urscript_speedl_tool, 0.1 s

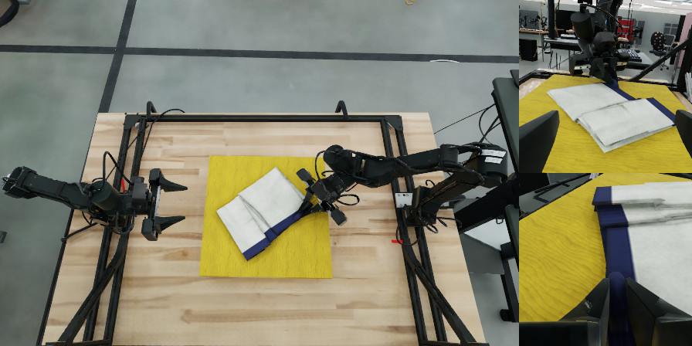R 116 911 287, -74 44 -52, -56 3 83, 11. L -208 836 292, 100 1 4, 4 -9 -100, 80. Camera 1041, 0 91 41, 100 0 0

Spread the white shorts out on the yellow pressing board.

speedl(in_tool([0.003, -0.003, 0.003, 0.00, 0.00, 0.00]), a=5) # right
rq_move(255) # right
speedl(in_tool([0.000, 0.000, 0.000, 0.00, 0.00, 0.00]), a=5) # left
rq_move(0) # left
